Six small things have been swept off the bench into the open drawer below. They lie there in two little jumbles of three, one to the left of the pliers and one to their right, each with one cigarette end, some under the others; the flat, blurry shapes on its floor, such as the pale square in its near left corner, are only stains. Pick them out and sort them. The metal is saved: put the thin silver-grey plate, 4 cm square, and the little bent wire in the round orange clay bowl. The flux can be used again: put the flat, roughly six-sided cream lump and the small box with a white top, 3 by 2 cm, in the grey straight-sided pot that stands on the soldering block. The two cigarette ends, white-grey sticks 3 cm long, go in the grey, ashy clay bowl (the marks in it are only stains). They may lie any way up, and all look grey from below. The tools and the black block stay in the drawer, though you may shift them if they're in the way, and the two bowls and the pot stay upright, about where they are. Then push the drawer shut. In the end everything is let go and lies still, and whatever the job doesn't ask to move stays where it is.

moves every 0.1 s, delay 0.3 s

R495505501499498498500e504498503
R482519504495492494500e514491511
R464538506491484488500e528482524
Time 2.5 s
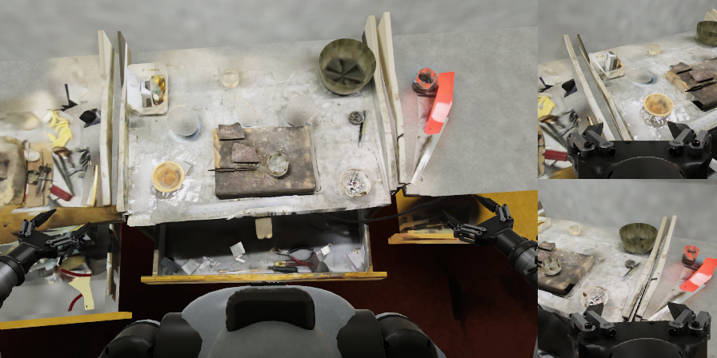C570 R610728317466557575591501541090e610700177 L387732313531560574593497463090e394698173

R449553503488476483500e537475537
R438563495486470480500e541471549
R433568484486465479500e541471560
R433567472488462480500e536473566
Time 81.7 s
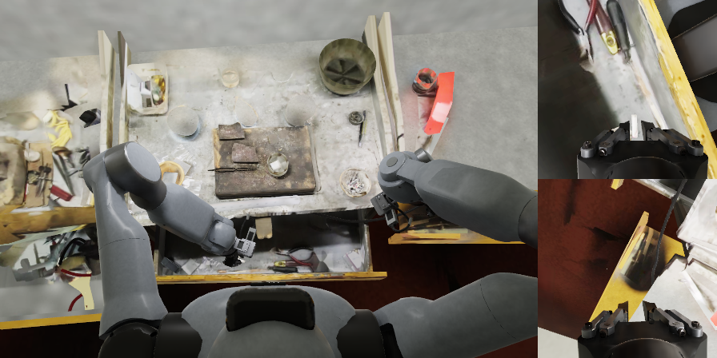C570 R605744321552585508460516590020e602613268 L479841302515598491465497406017e426688323

L501503500
L501502501
L502502501
L501501501501500500483
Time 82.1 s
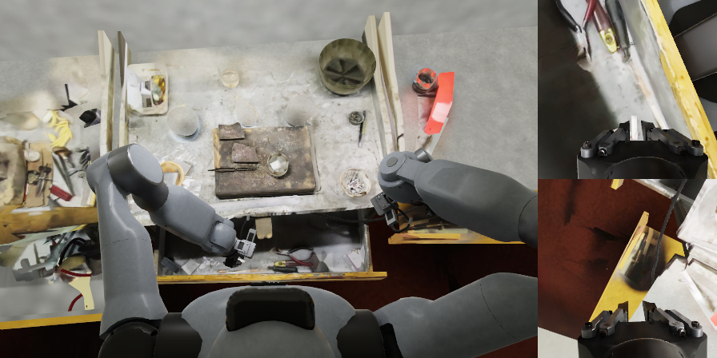C570 R605744321552585508460516590020e602613268 L479843301515598490465496406017e426690322

L501500501501500500483
L501500500500500500491
L501500500500500500495
L501500500500500500495
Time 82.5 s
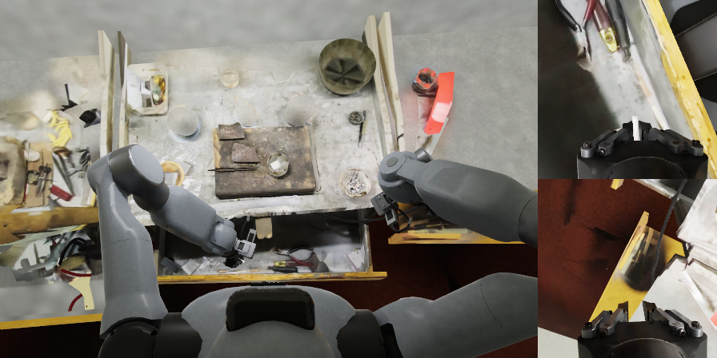C570 R605744321552585508460516590020e602613268 L479844302515598491465497406007e427691322

L501500500500500500495
L500494501
L500488501
L499484502
L499483502
L499488502
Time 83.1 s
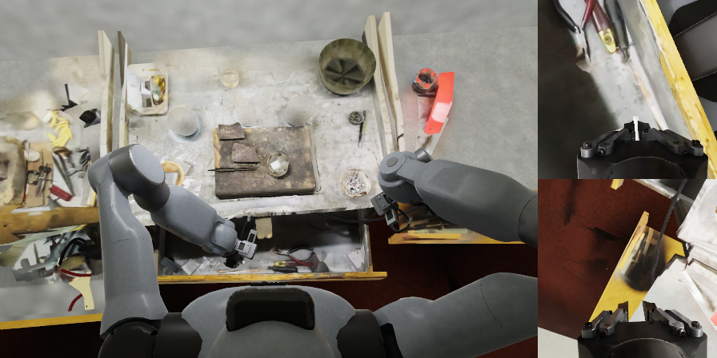C570 R605744321552585508460516590020e602613268 L479843301515598491464497407005e427690323

L500495501
hold
hold
hold
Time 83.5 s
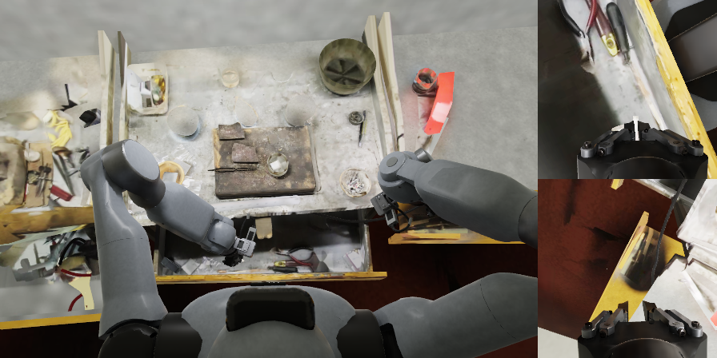C570 R605744321552585508460516590020e602613268 L479838302515598491464497407005e425685323

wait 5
L501493502499497499495e495495499
L503477502497491498495e483484495
L508454501495483496495e468471489
L517433498492478494495e457461482
L526416495491477491495e451456473
L534406491491478487495e449456465
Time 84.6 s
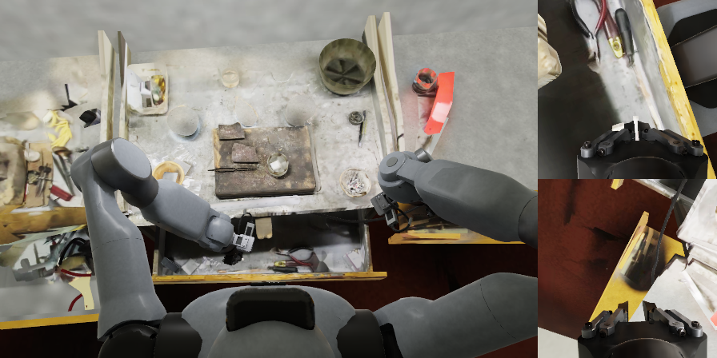C570 R605744321552585508460516590020e602613268 L479831302517598489474494404005e420681321

L537404485491482486495e452462460
L533412481492487486495e459470461
L527429482494491488495e469479466
L516456486496495493495e482488478
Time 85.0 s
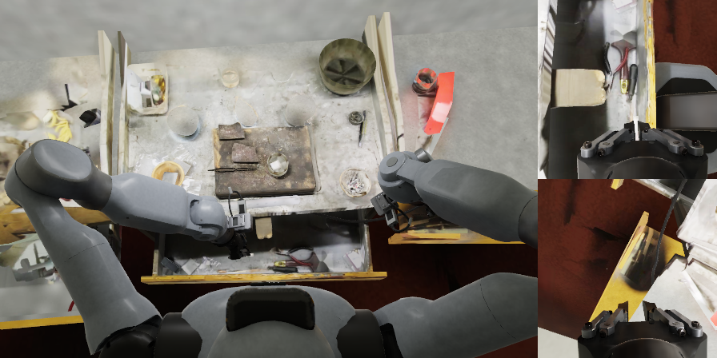C570 R605744321552585508460516590020e602613268 L489798299534593484506481402005e401665311

L507482493499499497495e493496492
L502496498
hold
hold
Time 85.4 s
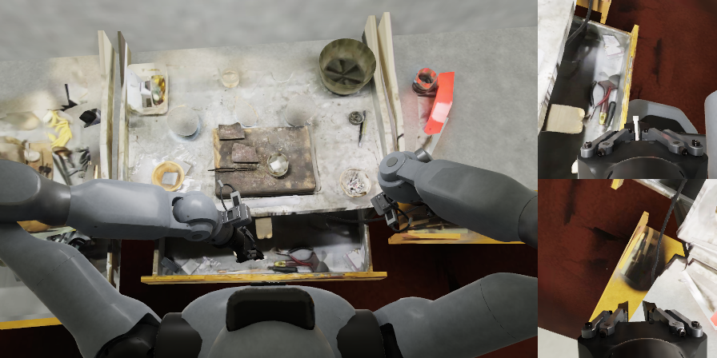C570 R605744321552585508460516590020e602613268 L498774293548586482515472405005e389657299

hold
L503501505501499500495e502501503
L512502520502496499495e508504509
L525504541505492498495e516509519
L539504560507488497495e525515527
L551502570507484496495e532521532
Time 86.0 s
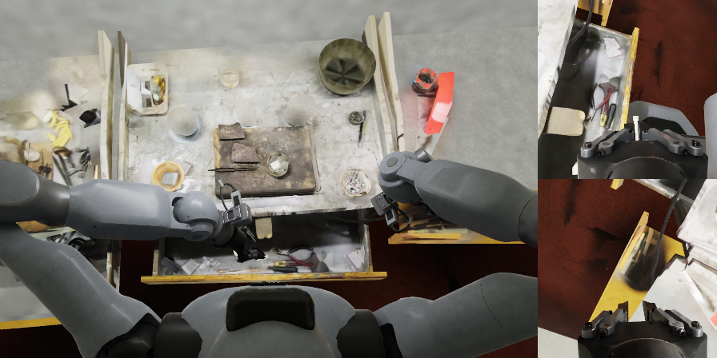C570 R605744321552585508460516590020e602613268 L499773294549586483516473405005e390657300

L561499576507480495495e539528534
L568496574505478494495e544534534
L571494567502476493495e548539531
L569493558498474493495e549542526
